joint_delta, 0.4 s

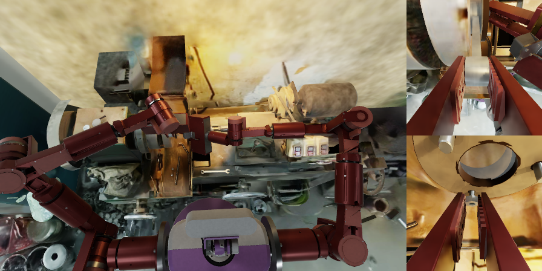R joints 15 79 -7 -98 58 35 1, 480 124 161, 42 74 -52, 77 2 64, 9. L joints -68 74 33 -101 -144 76 -61, 416 156 274, 9 0 -100, 0 -100 0, 16. Camera 62 32 1105, 38 -1 -92, -5 -100 -1

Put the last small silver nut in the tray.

R504497503568755492350491 L500500500500500500500484
